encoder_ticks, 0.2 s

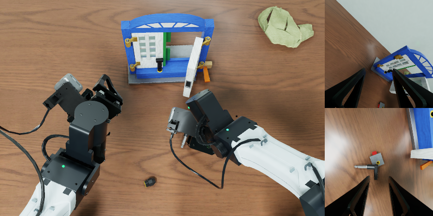R joints 36 94 47 -19 3 -38, 286 -54 55, 36 20 -91, 90 -33 28, 38. L joints -24 60 30 4 -24 -53, 336 183 210, 92 6 -39, 31 -73 61, 56. Camera 34 36 901, 34 0 -94, 0 -100 0
2462,3113,2578,1836,2076,1617,38,1775,2727,2391,2094,1775,1444,56

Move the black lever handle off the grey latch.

2462,3113,2574,1833,2075,1618,38,1775,2727,2391,2094,1775,1444,56
